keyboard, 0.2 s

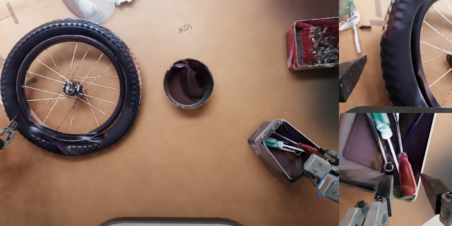R 407 707 -56, 10 94 34, 39 -35 85, 38. L -478 739 45, 5 65 76, 87 -39 28, 96. Camera 847, 0 100 9, 100 0 0

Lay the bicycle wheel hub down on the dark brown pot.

R> r19 s2 z4 L> x1
